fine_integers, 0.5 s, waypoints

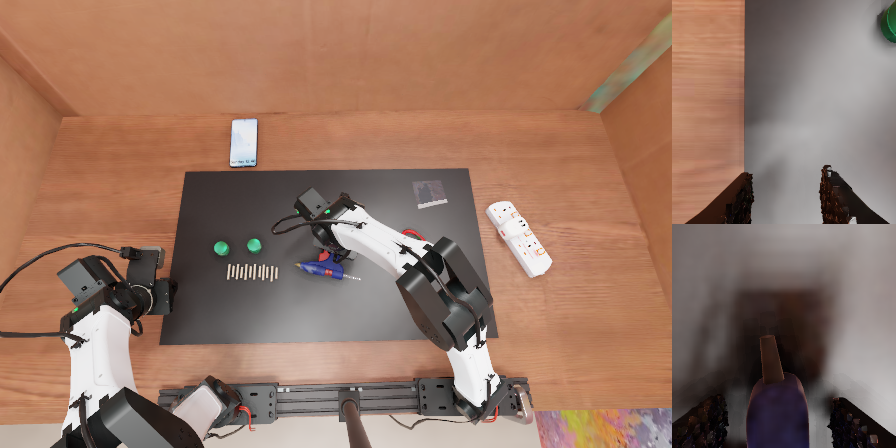R 349 4 20, 16 -8 -98, -37 -93 2, 48. L 238 388 88, 40 -1 -91, -1 -100 0, 30. Camera 80 33 853, 36 -2 -93, -3 -100 1
34852,378,2035,30206,-5851,2737,4795,23805,38763,8756,30674,-137,6466,2992

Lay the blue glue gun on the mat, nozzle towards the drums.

34819,-621,9035,30764,-6091,3837,4834,23772,38744,8834,30742,-128,6583,2990
